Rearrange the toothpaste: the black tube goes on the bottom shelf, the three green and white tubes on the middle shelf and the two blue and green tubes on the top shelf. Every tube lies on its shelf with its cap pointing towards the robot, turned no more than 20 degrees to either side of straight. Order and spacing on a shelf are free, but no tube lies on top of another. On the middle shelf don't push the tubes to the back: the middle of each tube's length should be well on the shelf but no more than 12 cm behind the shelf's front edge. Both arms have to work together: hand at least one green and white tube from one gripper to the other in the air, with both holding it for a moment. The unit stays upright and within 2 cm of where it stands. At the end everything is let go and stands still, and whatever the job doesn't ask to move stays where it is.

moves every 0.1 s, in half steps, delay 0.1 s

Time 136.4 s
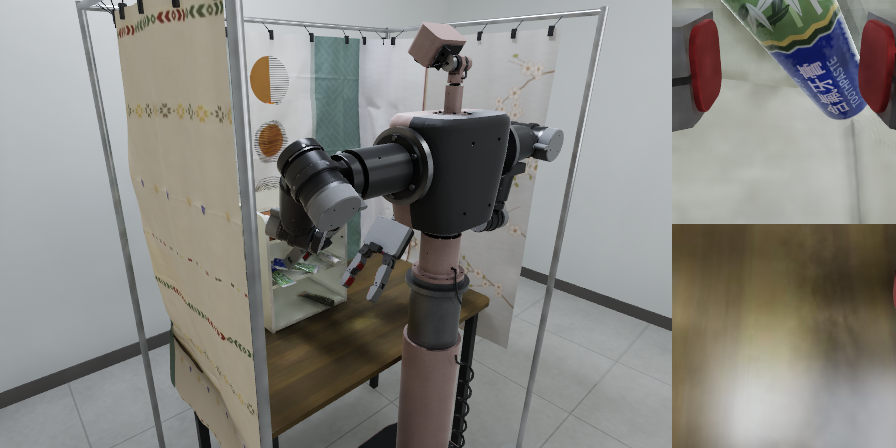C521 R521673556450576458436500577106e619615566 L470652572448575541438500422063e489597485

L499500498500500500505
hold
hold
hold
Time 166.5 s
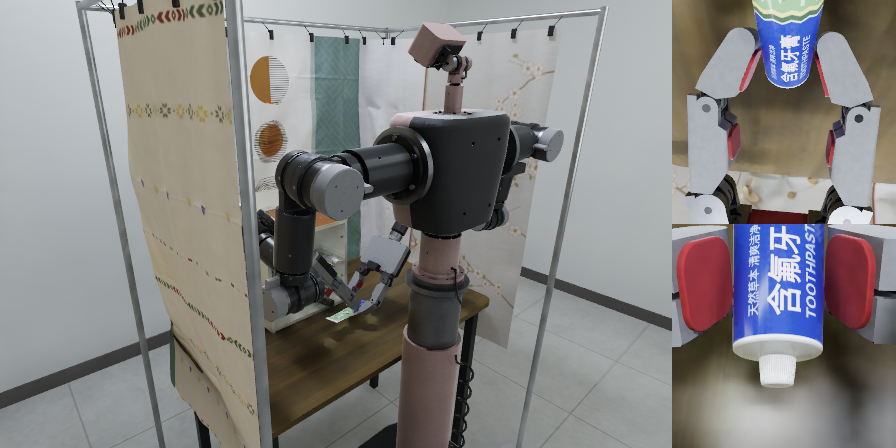C521 R520690556451574454431499572032e619615568 L508673547548579539432505573106e485616458

L515454517493492496500e483486529
L514452515492490494500e483484529
L516448514492490494500e482482532
L518448512491490496500e480480534
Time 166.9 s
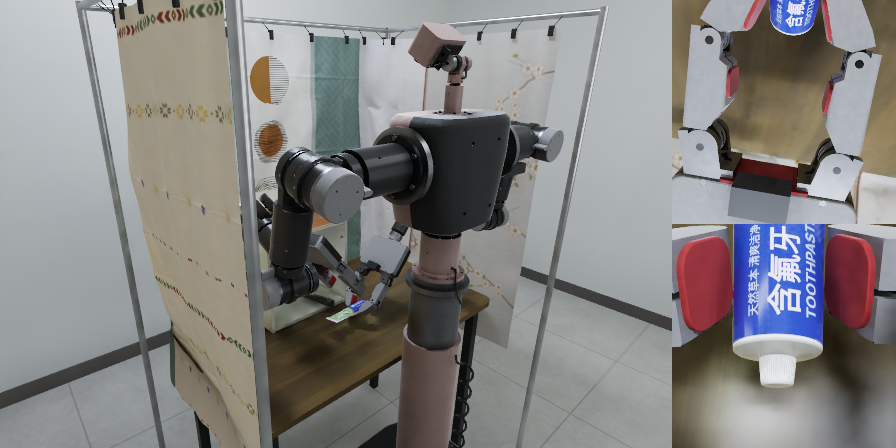C521 R520690556451574454431499572032e619615568 L512663550549579538427512568106e482613464

L517448508489490497500e478476535
L516448504487488497500e479474537
L513448501487488499500e479472537
L510450497488486501500e478470535
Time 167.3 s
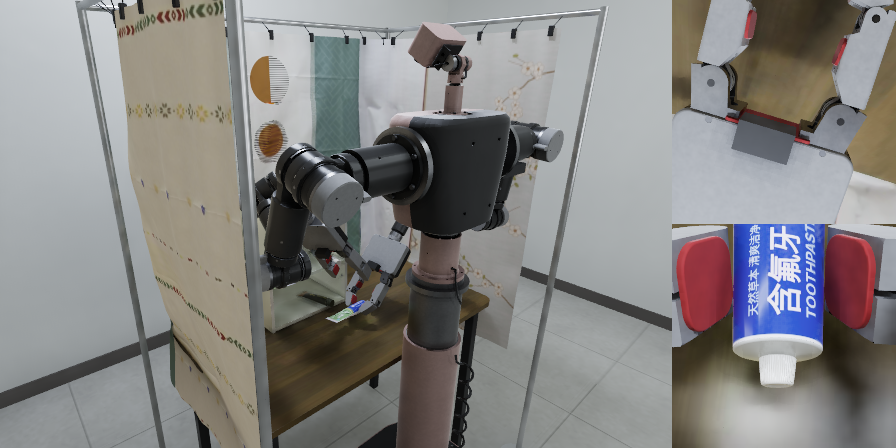C521 R520690556451574454431499572032e619615568 L515652551548581535422521559106e478608471

L506454492486484502500e478468535
L503458489485484504500e480466534
L499460488485482506500e480462534
L494464485488480508500e482462532
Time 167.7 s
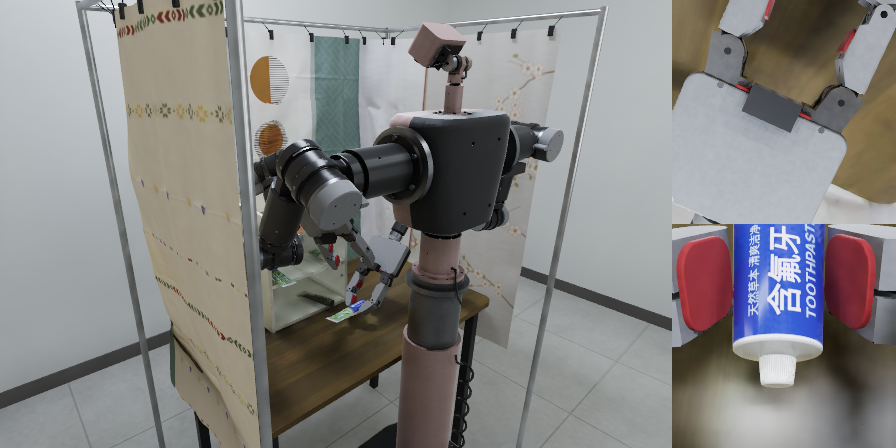C521 R520690556451574454431499572032e619615568 L516643549542585531415526545106e474601478

L489466482488480508500e483462529
L485470481488480509500e483460529
L481472482489478511500e485458529
L476474482489476513500e487458527
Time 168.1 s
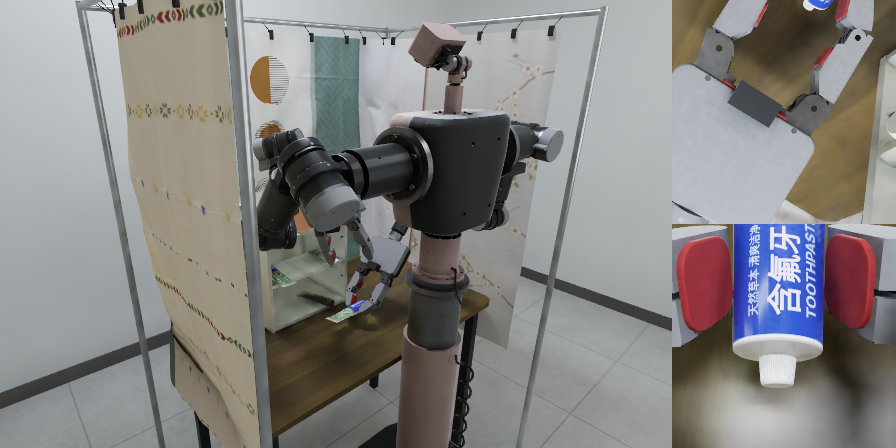C521 R520690556451574454431499572032e619615568 L514636545532591528407524527106e470593485

L472476483491474513500e488458524
L468478482494476514500e487460520
L466478482495476514500e488460518
L465480485497476513500e490462517
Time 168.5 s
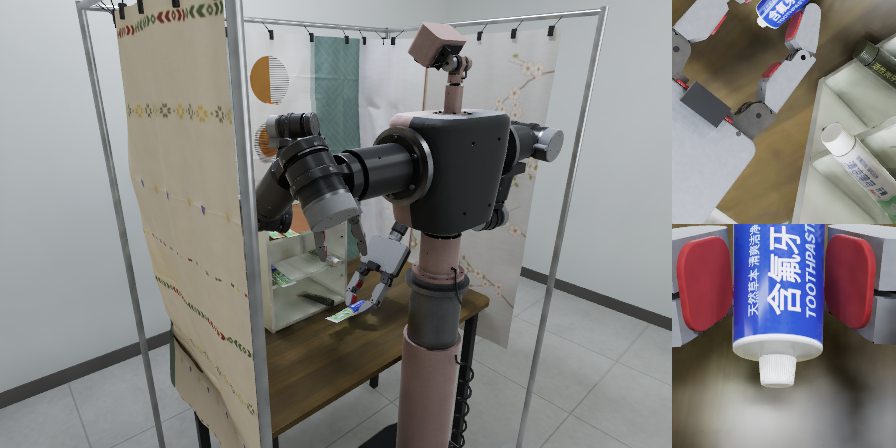C521 R520690556451574454431499572032e619615568 L508631541518595527402517507106e467584489

L465482485497476513500e494464514
L465482487497476513500e495464514
L466482489499478513500e495468512
L466482489501482512500e496472509
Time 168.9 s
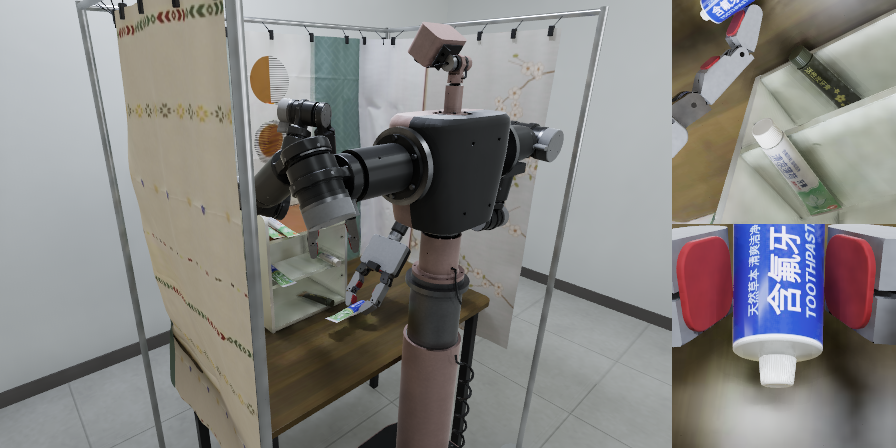C521 R520690556451574454431499572032e619615568 L500628537504596527401508488106e466577493

L471484491503484510500e496476507
L476488494502486508500e497480505
L479490493502488506500e497482505
L486492495502492506500e499486504
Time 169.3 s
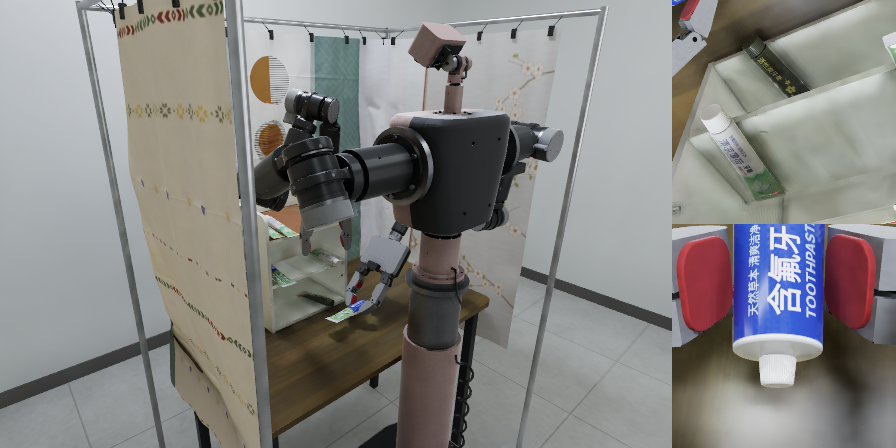C521 R520690556451574454431499572032e619615568 L495625535495596528403502476106e465573494

L491496498e501492504
Le501498502
hold
hold
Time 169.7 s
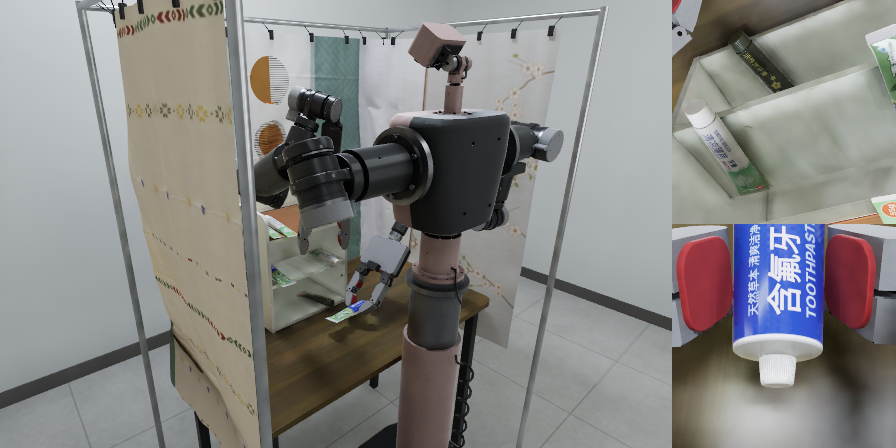C521 R520690556451574454431499572032e619614568 L493624535492596528403500474106e465571494

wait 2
R500494500498500499500e497498503
R497480503495504497500e494496510
R492460508493508496500e492496515
R491442511490510492500e487492522
R491428513485512492500e485488529
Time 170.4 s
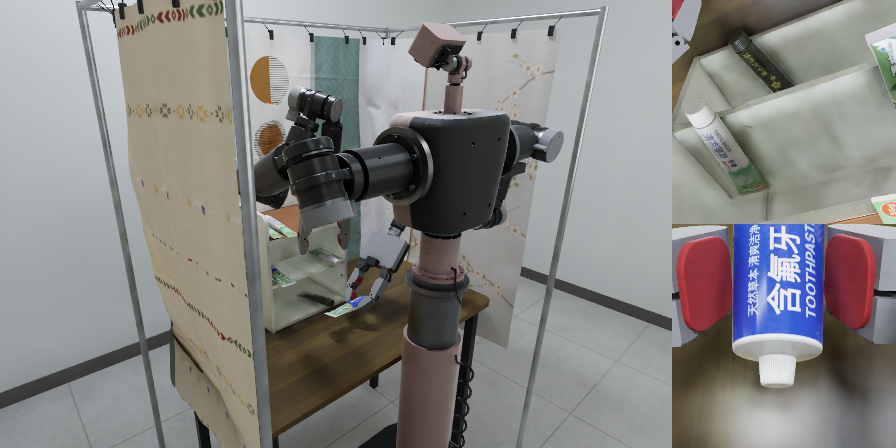C521 R519684557451573452434505575032e618614570 L493624535492596528403500474106e465571494

R495420512485514490500e484486531
R501416510486514487500e482484534
R507414511486514487500e481482536
R513416509486514485500e480480534
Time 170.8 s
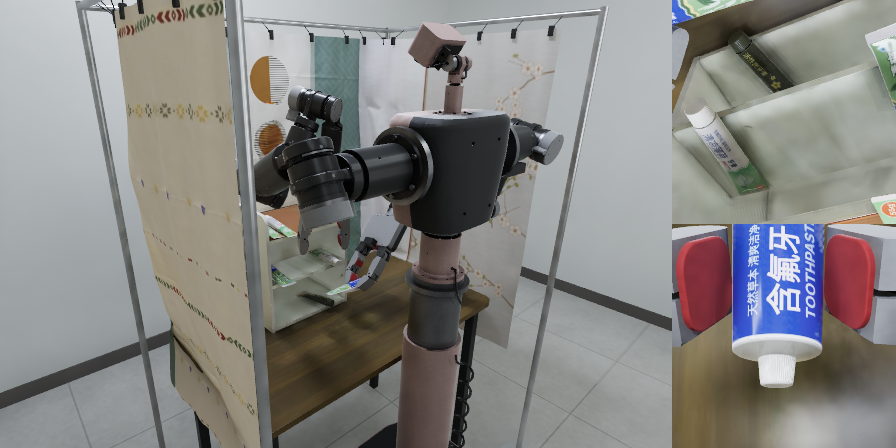C521 R519667559453572449444520580032e614611577 L493624535492596528403500474106e465571494

R519422507489512484500e480478534
R522432506491510484500e482478534
R524442506492510486500e485480529
R522454506494508487500e487484522
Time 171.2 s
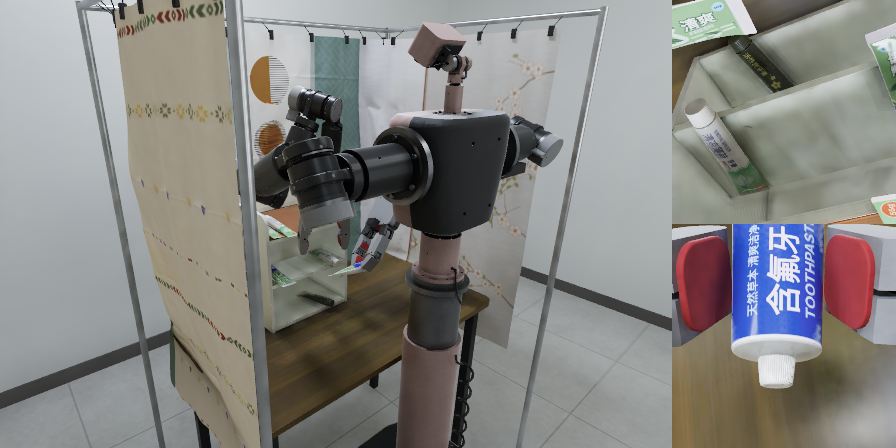C521 R524652560457573446455534582032e610606584 L493624535492596528403500474106e465571494

R518468503497506490500e490486517
R509480504498504494500e496492509
R505492503e499496504
R500498500
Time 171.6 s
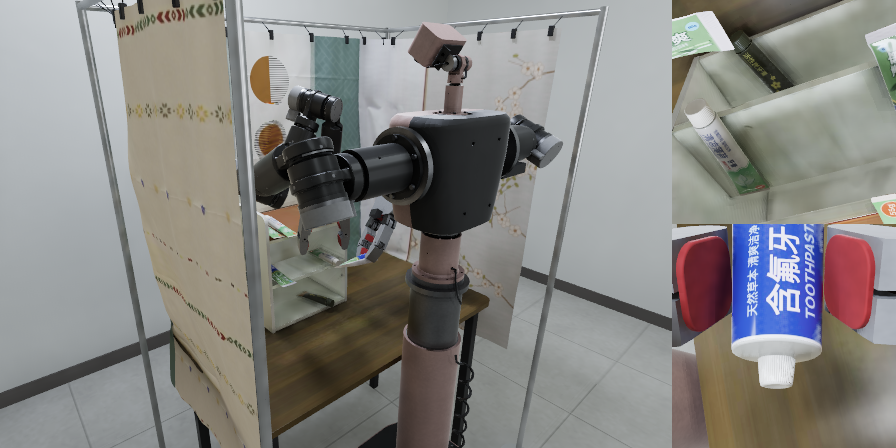C521 R527646560459574446460538583032e609604587 L493624535492596528403500474106e465571494

hold
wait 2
R496496501e499498502
R486484502504502501500e492490508
R472468504509502502500e483478515
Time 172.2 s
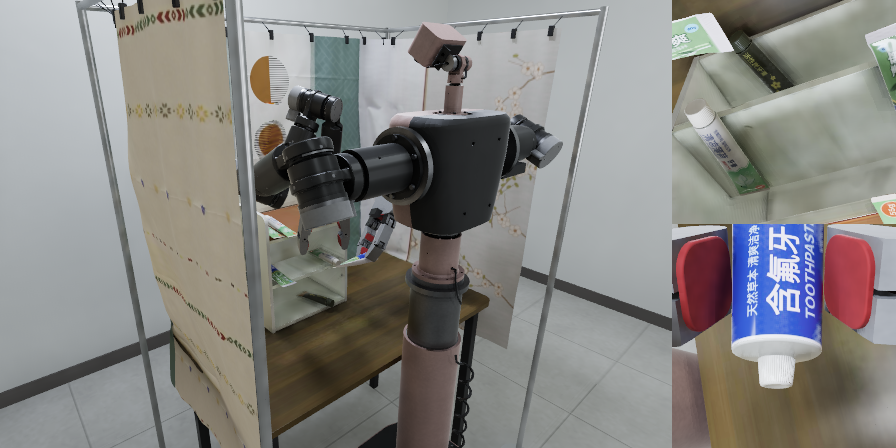C521 R527645560459574447461538584032e608603588 L493624535492596528403500474106e465571494

R461452502513502503500e475466521
R455440502518502503500e468454527
R451432501522504504500e465444530
R451428501524506506500e463434533
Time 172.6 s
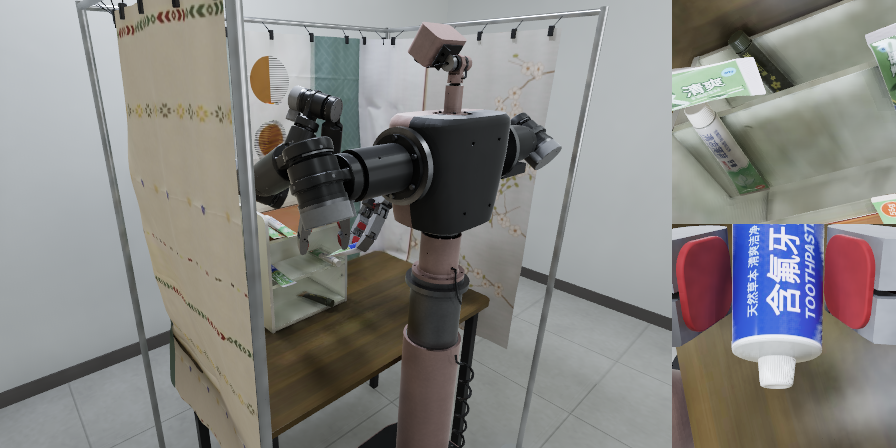C521 R518635561457579456463529588032e603595592 L493624535492596528403500474106e465571494

R454426500526506505500e465424532
R459430501528508505500e467416530
R464436504529512507500e472412526
R472442510529514509500e477412523
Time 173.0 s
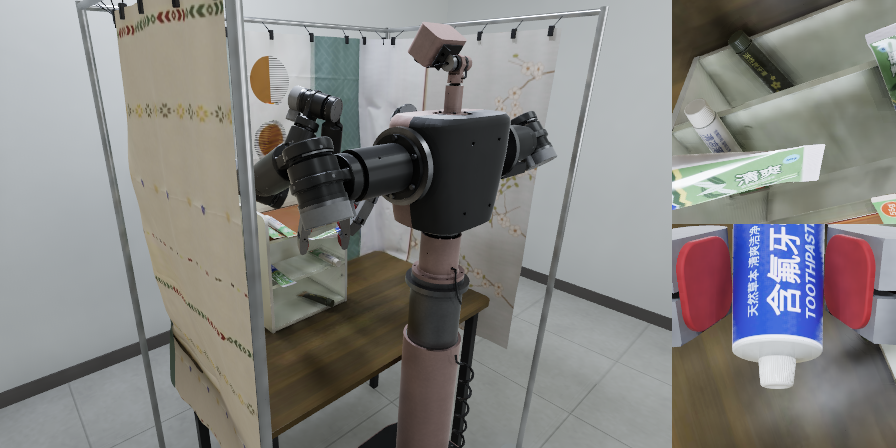C521 R509620562452584475469510595032e596579599 L493624535492596528403500474106e465571494

R478450517529514509500e482408519
R480456524529516509500e487408514
R484462531527518509500e489414507
R489466534525516510500e495422504
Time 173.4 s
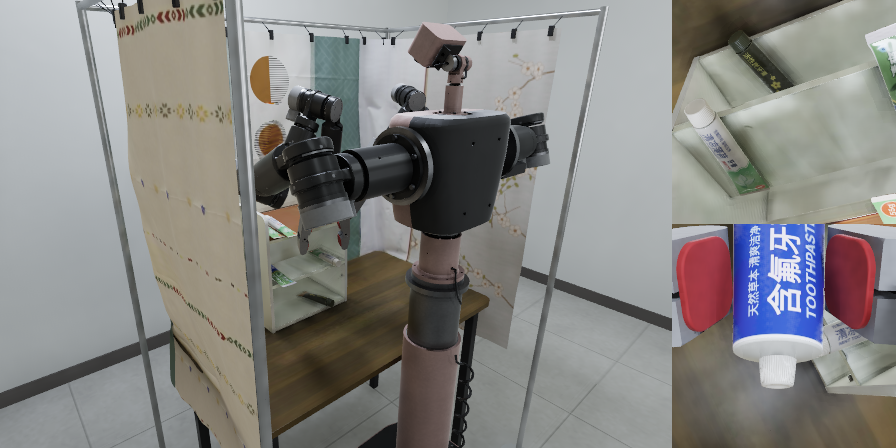C521 R504610566445583499482489598032e593561602 L493624535492596528403500474106e465571494

R491472536521514509500e498432501
R492476533517512508500e502444499
R495482526512510507500e501458498
R496490516507506504500e501476498
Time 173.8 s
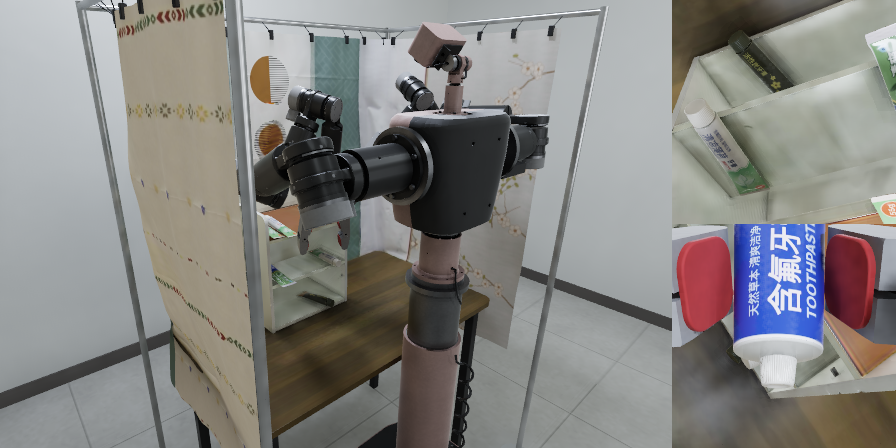C521 R502604573440579516493475597032e592548603 L493624535492596528403500474106e465571494

R498496507e499490498
hold
hold
hold
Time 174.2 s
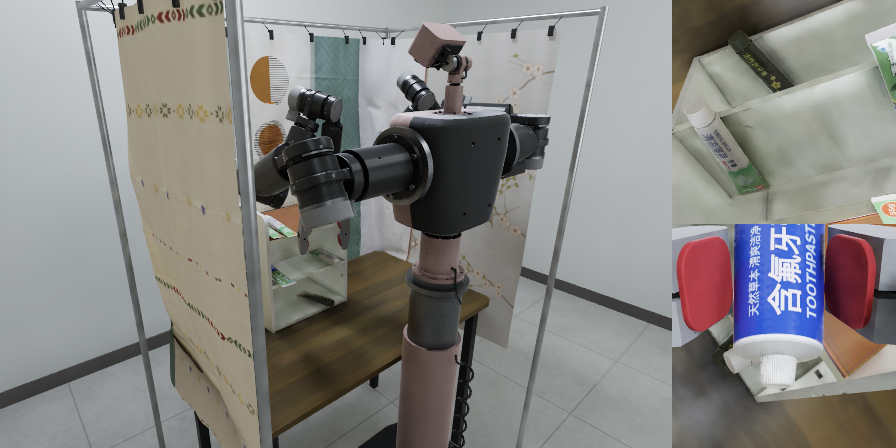C521 R502603574440578519495473596032e592545602 L493624535492596528403500474106e465571494

hold
R495500504498504501500e497498497
R480504510488518503500e494496491
R461508523479536506500e490496486
R446514538471550508500e486494479
R441518551468558511500e485494475
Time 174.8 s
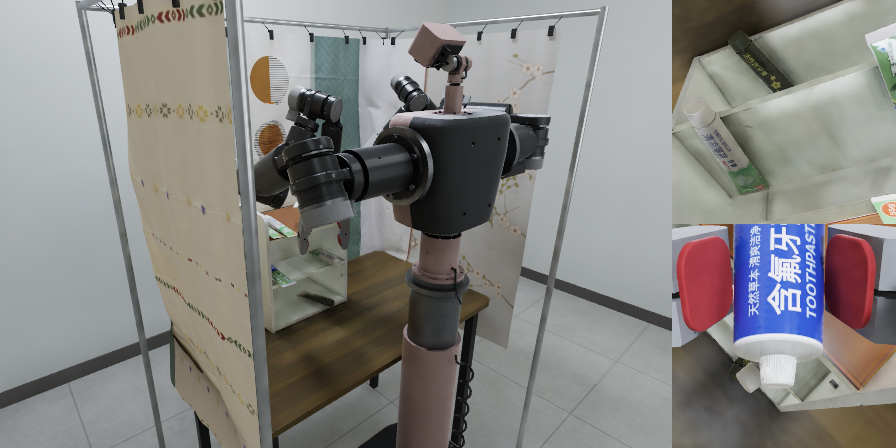C521 R496605577441578521514485598032e591545600 L493624535492596528403500474106e465571494

R443520565470562512500e485494475
R451522571474560511500e484492473
R461520569478554512500e487494475
R472516557484542511500e491496482
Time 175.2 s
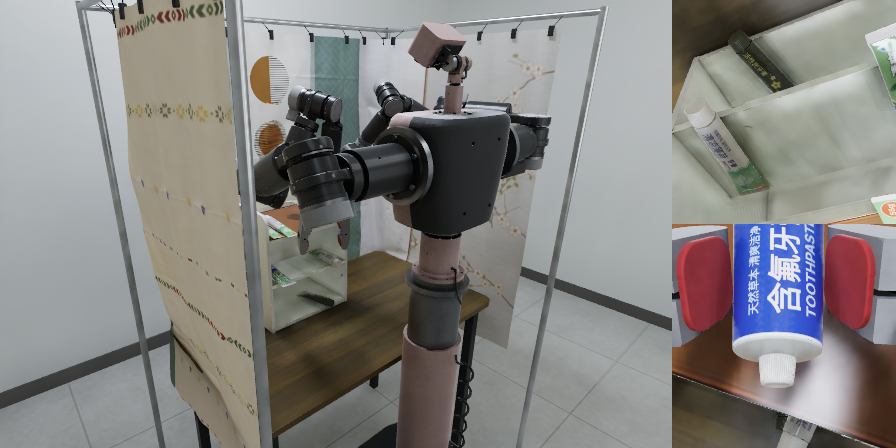C521 R485609591445578529556509582032e588544596 L493624535492596528403500474106e465571494

R485510537491524506500e495498489
R495504514497510503500e499500496
hold
hold
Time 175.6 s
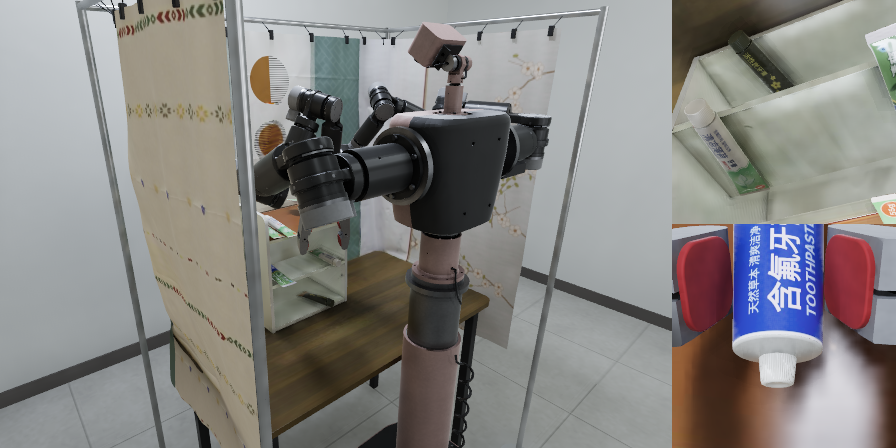C521 R482610598446577534568516571032e587543594 L493624535492596528403500474106e465571494

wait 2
R492510502 L499500502500496500500
R485518506 L497502505500494500500
R483522507 L496502507500494500500
R483522505 L496502507500492500500
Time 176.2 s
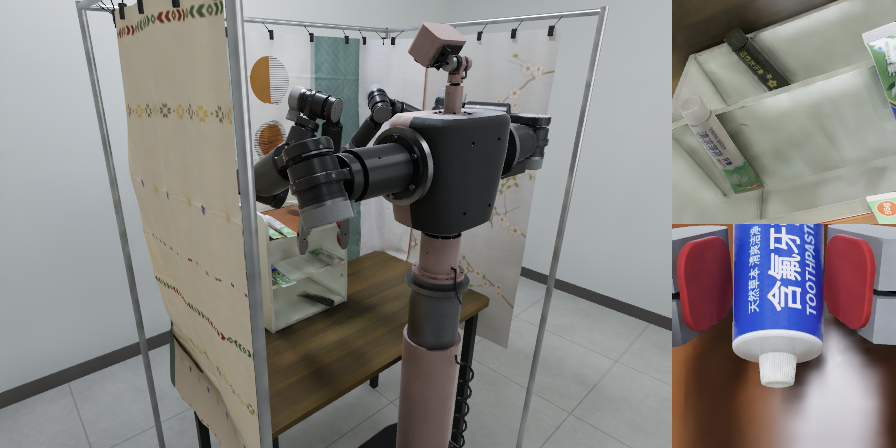C521 R480612599446577534568516571032e587544593 L493624535492596528404500472106e465571494

R490514501 L497502505
R494512502 L496502507500494500500
R493518504 L493504512500490500500
R495518504 L492504515502486501500
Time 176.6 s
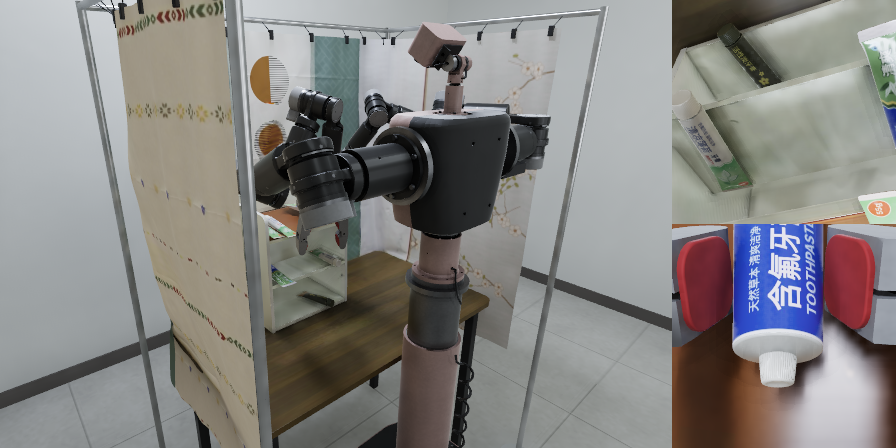C521 R477616599446577534568516571032e586546592 L492625537490596527405500467106e466571495

R498512501 L492504515502486501500
R500510500 L494504514500488500500
R500510500 L492504515500488500500
R500506500 L492504515501488502500
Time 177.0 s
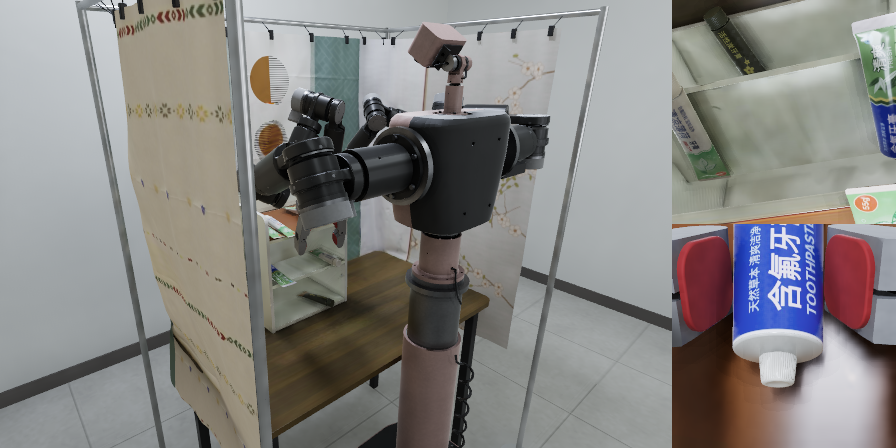C521 R477618600446577534568516572032e586547591 L490625540487595527409500459106e467571495

L491504513501488502500
R500500500500500500520 L492504515502488499500
R500498500500500500519 L492504515502488499500e515510502
R501496502500500500508 L492504515500486500500e518510505
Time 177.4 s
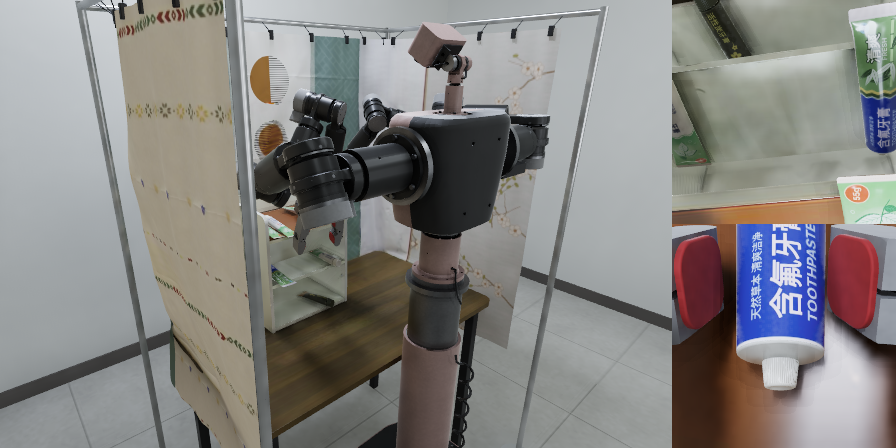C521 R476618599446577534568516572043e586547591 L488626543484595527413499451106e468571496

R500492500 L494506514500486500500
R506484498 L491504513501488502500
R509478495 L493504512502488499500
R505484496 L496502507502492499500
